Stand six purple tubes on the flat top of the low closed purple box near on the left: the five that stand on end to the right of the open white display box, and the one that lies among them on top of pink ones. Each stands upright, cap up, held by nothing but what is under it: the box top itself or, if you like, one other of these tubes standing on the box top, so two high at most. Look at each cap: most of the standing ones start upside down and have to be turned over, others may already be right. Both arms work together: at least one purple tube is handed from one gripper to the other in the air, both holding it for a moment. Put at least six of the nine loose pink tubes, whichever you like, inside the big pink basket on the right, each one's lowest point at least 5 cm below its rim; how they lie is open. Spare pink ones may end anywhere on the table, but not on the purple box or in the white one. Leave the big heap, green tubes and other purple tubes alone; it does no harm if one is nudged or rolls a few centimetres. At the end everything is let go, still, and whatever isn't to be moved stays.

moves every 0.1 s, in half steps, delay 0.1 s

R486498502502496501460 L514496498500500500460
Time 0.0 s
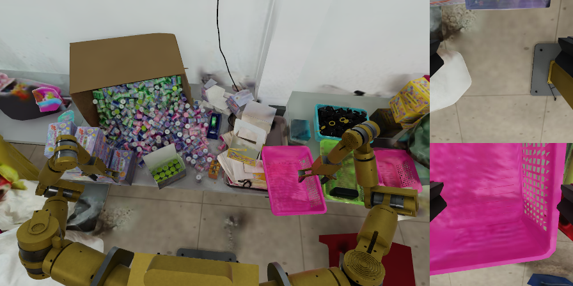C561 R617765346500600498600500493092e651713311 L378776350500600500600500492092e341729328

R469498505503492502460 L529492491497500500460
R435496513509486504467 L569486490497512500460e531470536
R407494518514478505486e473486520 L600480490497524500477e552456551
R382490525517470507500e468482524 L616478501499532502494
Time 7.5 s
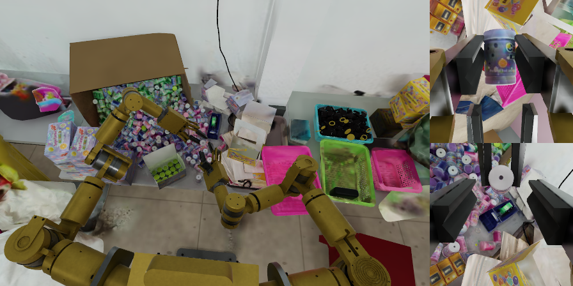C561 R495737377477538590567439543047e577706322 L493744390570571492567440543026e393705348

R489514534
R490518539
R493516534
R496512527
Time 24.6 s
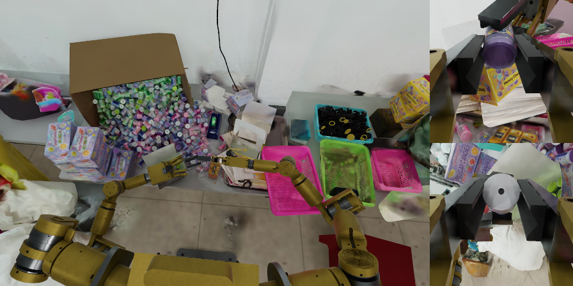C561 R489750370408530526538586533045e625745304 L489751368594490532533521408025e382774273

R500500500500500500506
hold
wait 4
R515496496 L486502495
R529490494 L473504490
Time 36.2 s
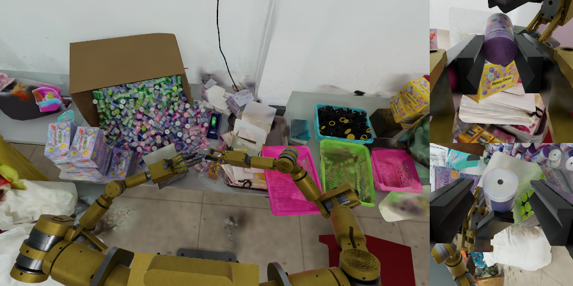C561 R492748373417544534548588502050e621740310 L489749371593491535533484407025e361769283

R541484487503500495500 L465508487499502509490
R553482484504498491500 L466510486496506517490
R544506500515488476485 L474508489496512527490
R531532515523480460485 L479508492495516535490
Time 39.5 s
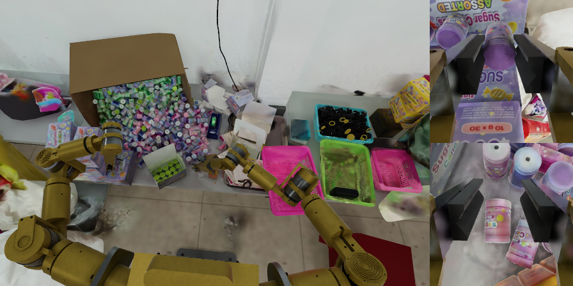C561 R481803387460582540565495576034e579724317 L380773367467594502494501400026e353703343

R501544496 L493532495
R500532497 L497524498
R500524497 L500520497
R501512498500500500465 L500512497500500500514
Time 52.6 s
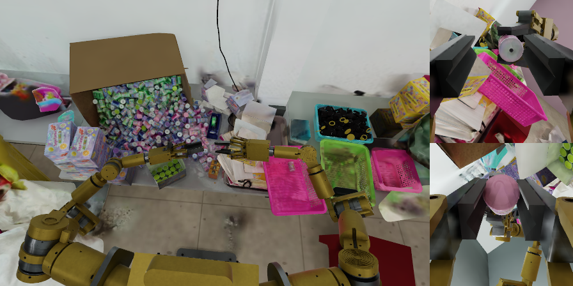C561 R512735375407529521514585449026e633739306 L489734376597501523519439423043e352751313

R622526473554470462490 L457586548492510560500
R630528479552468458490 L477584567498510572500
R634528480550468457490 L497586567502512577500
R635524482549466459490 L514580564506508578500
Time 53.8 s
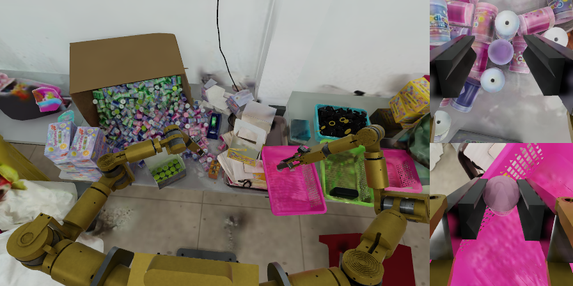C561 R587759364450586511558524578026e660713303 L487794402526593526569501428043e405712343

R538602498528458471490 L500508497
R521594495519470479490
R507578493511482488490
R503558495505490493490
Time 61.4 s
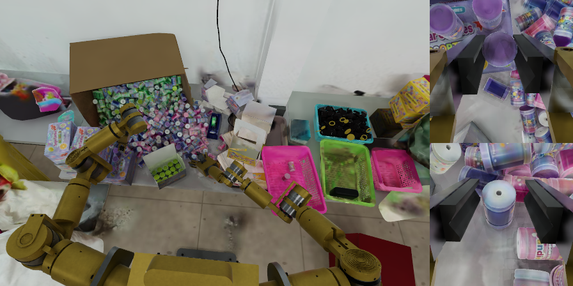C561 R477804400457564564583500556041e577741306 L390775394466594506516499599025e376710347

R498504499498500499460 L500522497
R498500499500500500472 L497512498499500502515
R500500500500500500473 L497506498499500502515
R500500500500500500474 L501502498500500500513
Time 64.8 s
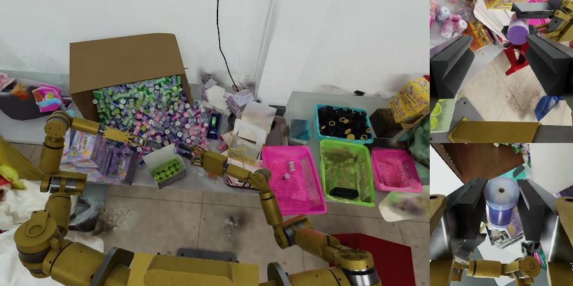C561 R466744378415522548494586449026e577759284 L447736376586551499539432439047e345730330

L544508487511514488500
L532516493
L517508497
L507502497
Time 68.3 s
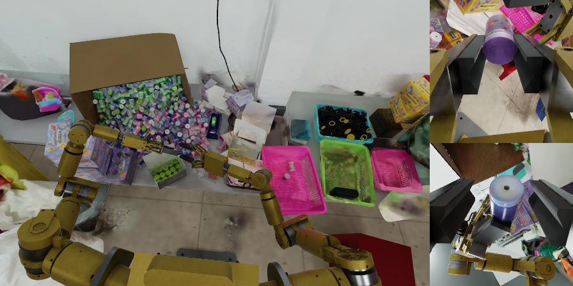C561 R468743376415522547495586449050e580760285 L461742373589546496532433433024e353734331

R555494478509496484500 L412472504504508532490
R549508507520492468490 L385476514509512550490
R537528534527486451490 L369490515510518566490
R525534554533480440493 L367496521508520572490
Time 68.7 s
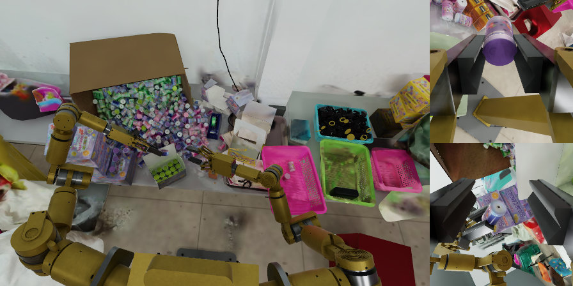C561 R477746376418536544518590460041e586755294 L437742372565575489547449428025e354717339

R514542566533476435500 L373506523507520573490
R506544568532474437500 L379520522504522574490
R504544567532472437500 L382530522503524573490
R507548559529468438500 L386546520499524570490
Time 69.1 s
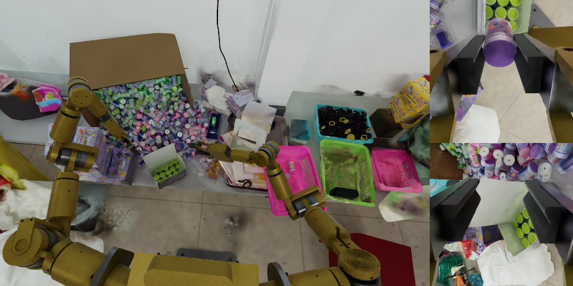C561 R480759389434563542565575489040e585737311 L409748377513598484554479418025e366697348

R508548555528466439500 L390560518496522571490
R515554552529464442500 L415564509497518557490
R521558549528460444500 L441568505497516542490e530522499
R534570546528460446500 L470556501497508522490e507516497
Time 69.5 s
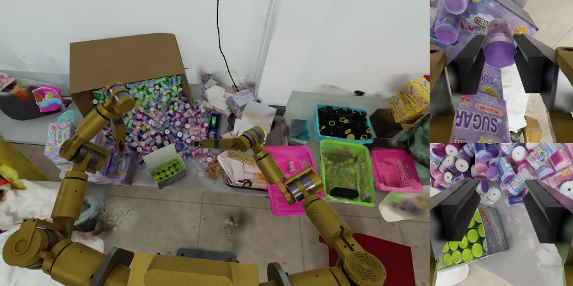C561 R485773400455579541589538525040e577720319 L390760380470594484546500411025e377695349

R542582542528458446500 L487540498499502509490
R535590527523466457500 L497520498
R524588515519474469500 L498508499
R513570502509486484500
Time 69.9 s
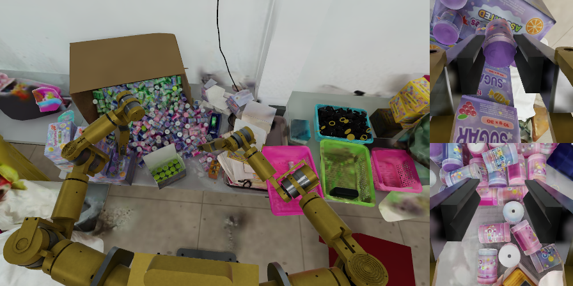C561 R492790408470583547585501552040e572715319 L389765380467593484544500410025e377698349

R502548497
R500522497
R500506497 Le493492500
Le493492500
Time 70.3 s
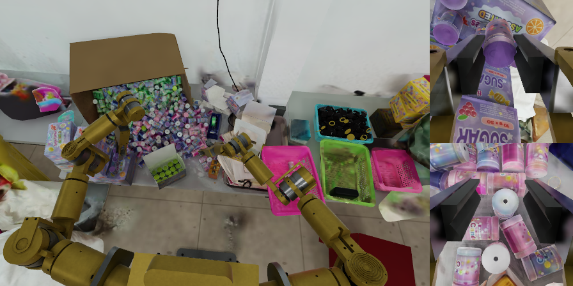C561 R492796407471584547585500553040e571717317 L389766379467593483544500410025e377698349

L496496502
hold
hold
hold
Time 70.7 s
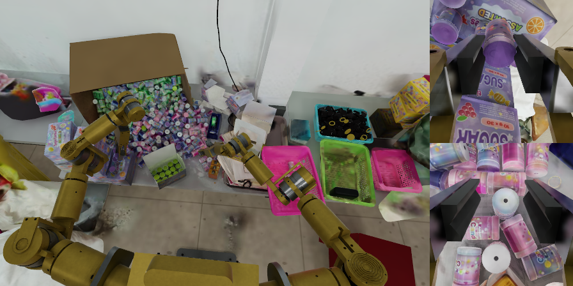C561 R492796407471584547585500553040e571718317 L389766380466593484544500410025e376698349

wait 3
R502510501 L503510500501498498490
R505518503500498500500 L504522501502500497490
R506526502 L504538501502500494490
R506532502498498499500 L504552498502500494490
R503528500 L501546496
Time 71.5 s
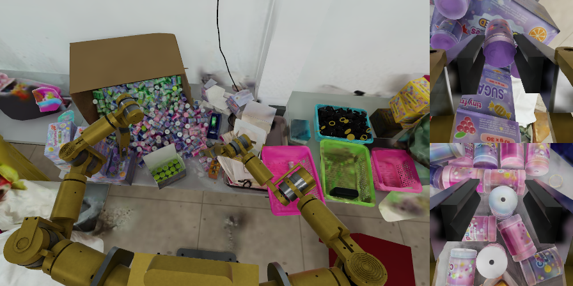C561 R494801408471584546584498555040e570718317 L390772380470594486545501410025e374700348

R498520499 L496532495
R498510499500500500460 L498524496
R501504498500500500460 L500522497
R500500500500500500472 L500512497498500499514
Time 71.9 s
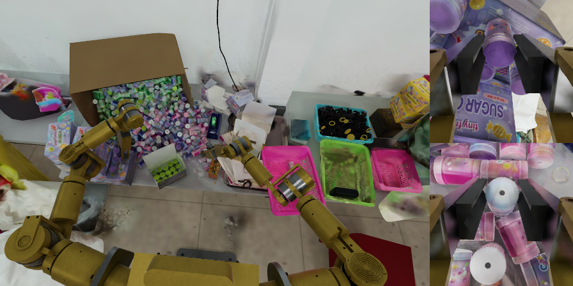C561 R493803408470584546583499555026e570718316 L390778380470594486544501410025e373703348

R500500500500500500475 L498504499498500499514
R500500500500500500475 L500502500500500500513
R500500500500500500475
hold
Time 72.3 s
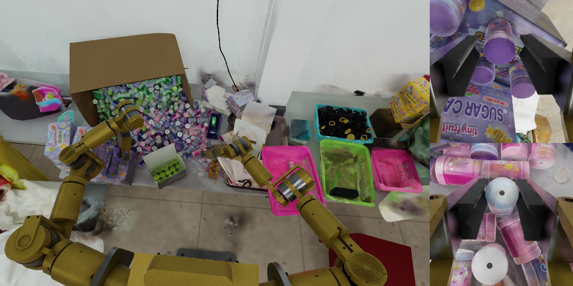C561 R493803407470584546584499555026e570718316 L390778380471595486545501411038e372704348

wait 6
R500486500 L500488500
R500472500 L502474501
R496442502499502504490 L514448505504500491500
R496420502497502508490 L524426507509500480500
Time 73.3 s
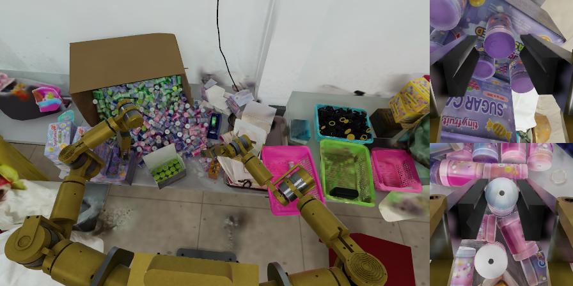C561 R493798407470584545584501554026e572718318 L391774380472595486544500410038e369702347

R477400501484506533490 L549420510520502455510
R458386497474514558490 L572424512526504435510
R463392496468518566490 L580432512528504432507
R466404489467516567490 L585438511528502432500
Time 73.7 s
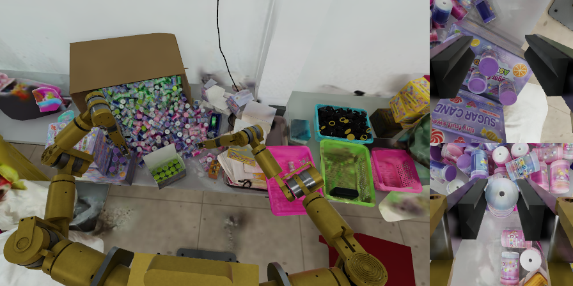C561 R484775405444575535580539545026e579719320 L406758382513599503541498409047e354703343

R473410483466516569490 L589444506527502431500
R476414478464516568490 L590446505524502431500
R480414469464514568490 L589448502523502433500
R479410461464512568490 L589450499522502435500
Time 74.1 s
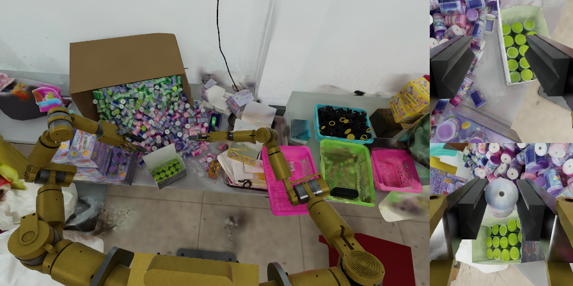C561 R476753399415545526551583522026e585731316 L429743384562576521537496407047e337717330

R482420460468510559490 L586460492518502439500
R480422459471508551490 L590462490517502438500
R480448469480504535490 L589480492514502446500
R484472481488502521490 L588498493511502454500
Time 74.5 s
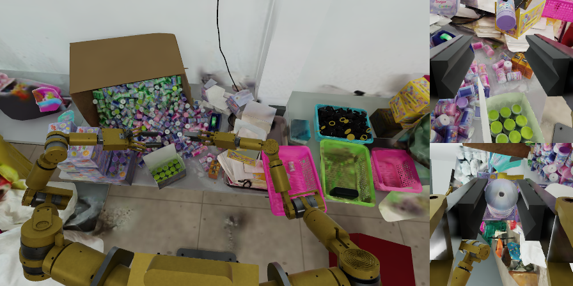C561 R472737392405517525518598501026e584743308 L448732384588537528532495405047e332735316

R493488493494500508490 L565514495505502476500
R498498496 L540520499496500495500e537532499
L519506501e521512508
L510496500
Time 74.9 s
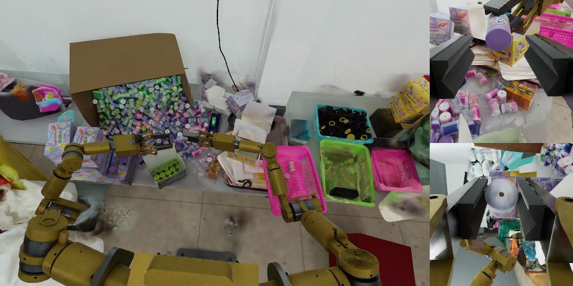C561 R471736391404514525514599498026e583745306 L458734384592528528531494405047e338745311

hold
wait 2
L513500506
L525506510501500498500
L536508511
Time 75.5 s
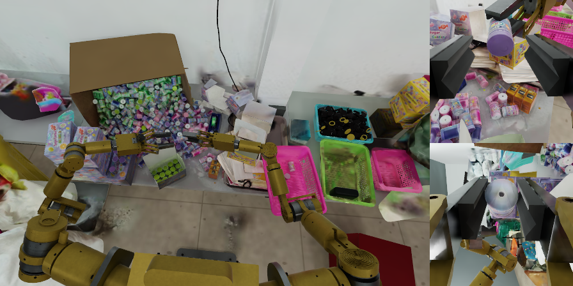C561 R471736391404514525514599498026e583745306 L460734386592526529532494405047e340746312

L542512513
L536508511
L528504505
L515502503501502498460
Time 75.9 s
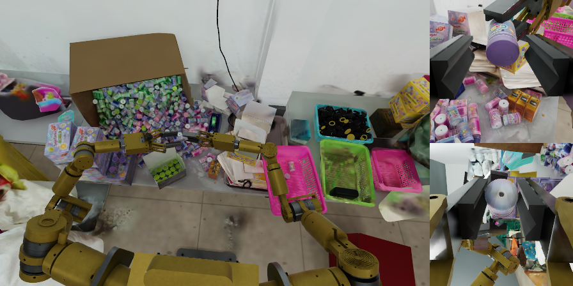C561 R471736391404514525514599498026e583745306 L467736388592526529531495405047e345747314

L506500499501502498460
L500500500500500500464
L500500500500500500474
L500500500500500500475
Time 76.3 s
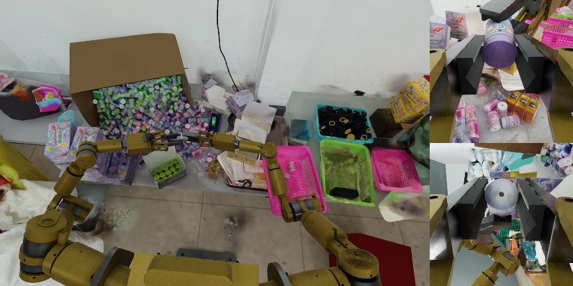C561 R471736391404514525514599499026e583745306 L468736388592526528531494405026e346748315

L500500500500500500475
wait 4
R500500500500500500526
R500500500500500500526
R500500500500500500523
R500500500500500500506
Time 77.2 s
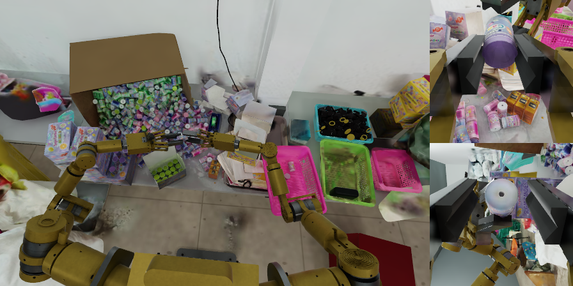C561 R471736391404514525514599499049e583745306 L468736388592526528530494405025e346748315

hold
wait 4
R514498498 L488496496
R526496494 L474492492
R549500490506498495500 L441496480500502517490
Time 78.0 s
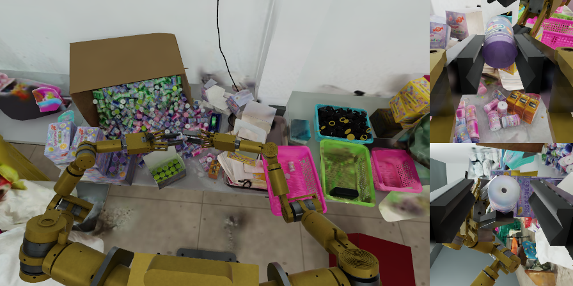C561 R473735390404514525514599499049e585745307 L466735387592526528531494405025e343745316

R562502488511496488500 L413500471501506533490
R554526499526490474494 L389506473506508553490
R540548509540484460494 L379520471508510569490
R526558516545482451500 L375518480505506572490
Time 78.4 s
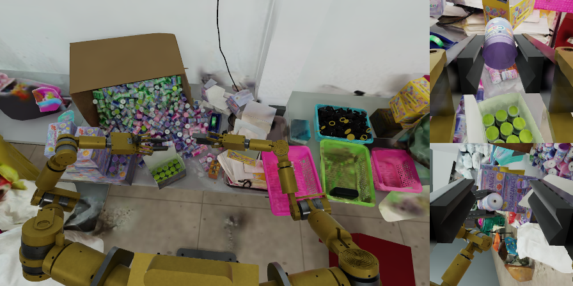C561 R484740389406526521530594518045e592742310 L444741378578559522524505403026e336730322

R519566518547480447500 L377518487503500573490
R516568516545476443500 L382518487498496572490
R517568514542476441500 L386520485493494573490
R516562512539472442500 L391524482485494573490
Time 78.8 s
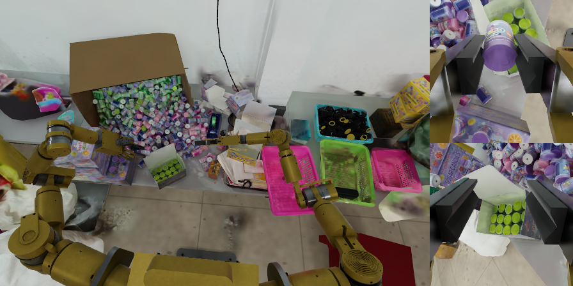C561 R488756392420557520558562553044e593729319 L417749373534592519521512403026e341709336

R516562509537470441500 L395526479481492572490
R519558508534468441500 L403532478477492567490
R521564505533466440500 L406538473472492568490
R520570502530464443500 L427548478474492555490
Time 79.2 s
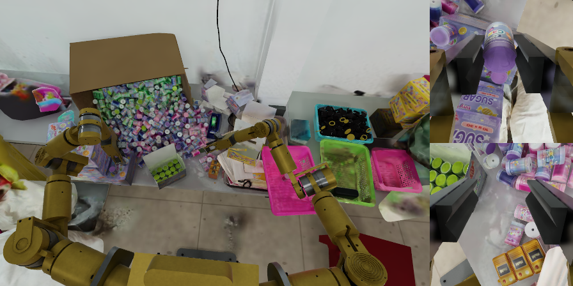C561 R494772394448582522560517578044e585716323 L394757367482598501523505403026e357699345

R522578501530462443500 L449552486479494544490
R516584499521472456500 L473548490488498524490e524500505
R506588495514478470500 L495540494495500507490e496496499
R503568495508488486500 L493518500
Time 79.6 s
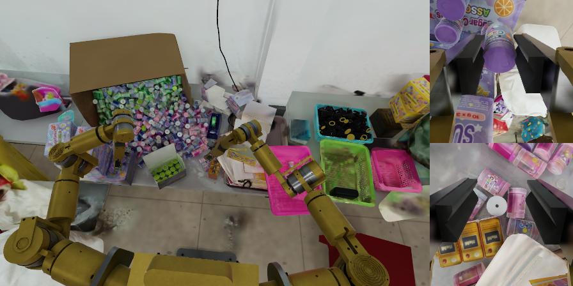C561 R498790395472592528542485590044e576710322 L388767366464593491526500403026e366699347

R497546493 L497504500
R500522497
R501508498
hold
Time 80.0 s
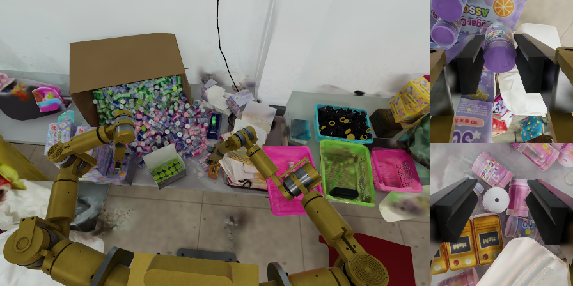C561 R498795394473592529540484590044e574712320 L388767366464593491526500403026e365699347

hold
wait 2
R501508498498500499500 L502512501500500497490
R501518496500500497500 L502522501501500496490
R500526497 L502538501502500494490
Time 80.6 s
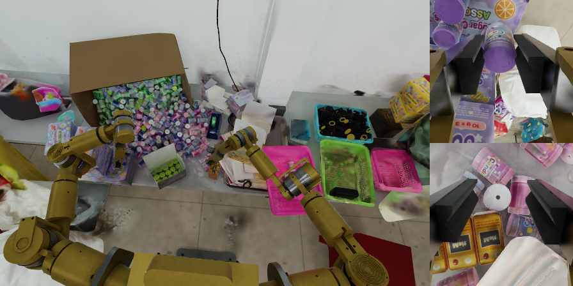C561 R499797394474592528540484590044e573712320 L388769366465593491526501403026e364700347

R500530497498500499500 L503552502502500494490
R501526496 L498544499
R500520497 L498532496
R498512499500500500460 L500524497
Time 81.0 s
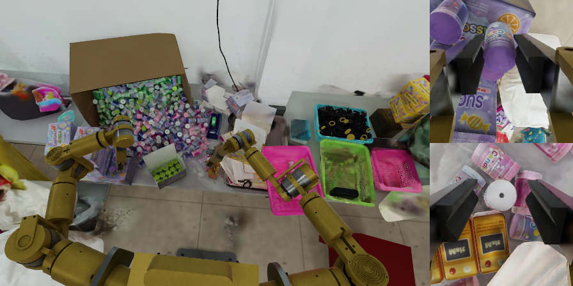C561 R499802394474592528540484590044e572713319 L389777367468595492526501404026e361704346

R501504498500500500460 L498520499
R500500500500500500468 L498510499500500500514
R500500500500500500474 L500504497498500499514
R500500500500500500474 L498502499498500499512
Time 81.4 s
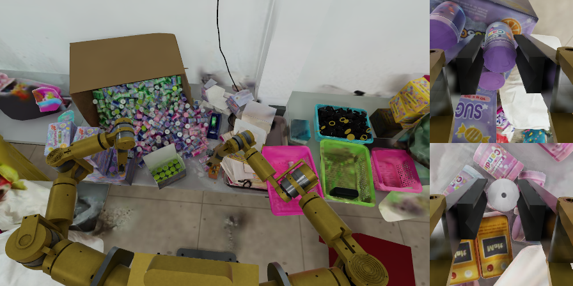C561 R499803393474592528540484590026e572713319 L388780367468595492526501403035e361705345

R500500500500500500474 L500500500
hold
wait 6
R502486501 L502486501
R502470501 L504472501
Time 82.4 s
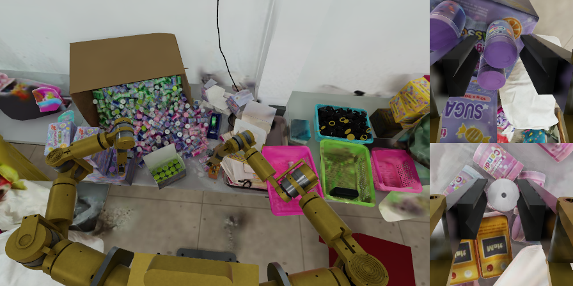C561 R499802393474593528539484591026e572713319 L388779367468594492526500403038e362704346

R500442500 L519444504
R498418499 L531424507
R509394487493502503490 L567414513504510498513
R520376472485504504490 L597410515503520495513
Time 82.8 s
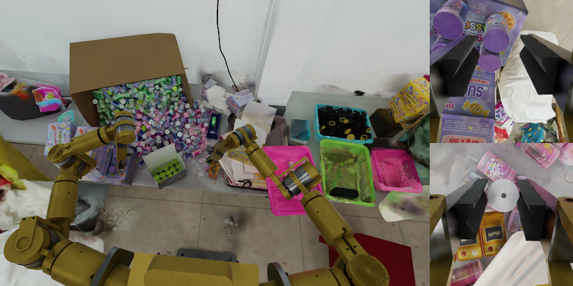C561 R500787390475594525540487591026e574708322 L394766367467594492523500403042e369697348

R546378466479506505490 L619422515503530492509
R565388460477506508490 L624436514506532492500
R590408459478508507490 L633458513506538492500e593446497
R606424457479508505490 L639476515504542491500e592458491
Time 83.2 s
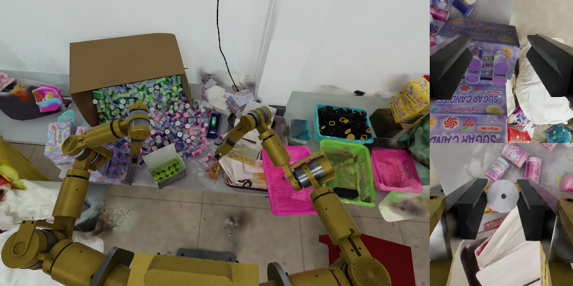C561 R512764380471595509544505590026e584700326 L420754370473596501500501400050e387687349

R618442458480508503490 L633506516504546491492
R625454461483508503490 L632530515504550488492
R629468463486506502490 L620552514504550488494
R634478462487506501490 L615568517504548488500
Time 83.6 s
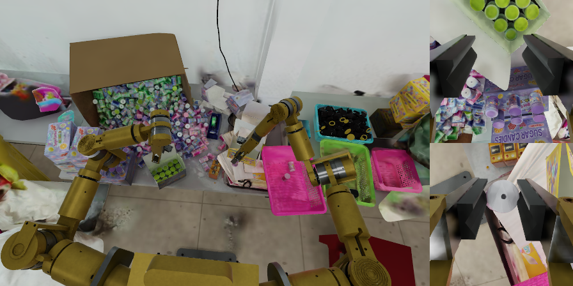C561 R536754369469595497547518586026e602700328 L448758374485598513464506407042e401686347

R637488465491508499490 L608580520502548487500
R639494466494508498490 L603584521502546487500
R640504469498508496490 L599586523502544487500
R641512470499508494490 L600588524502544487500
